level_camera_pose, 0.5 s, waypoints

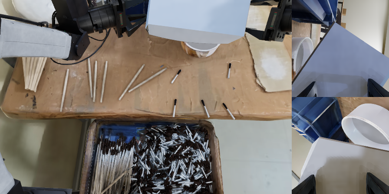R 251 407 395, -67 49 56, -14 66 -74, 59. L -12 401 426, 92 8 38, 2 -99 16, 58. Camera 553, -2 92 39, 100 2 0
R563602349433549556486566426059 L497600356592508538502401516058

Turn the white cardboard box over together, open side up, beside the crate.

R551596351416525548502591458059 L489590349599499513501402480059
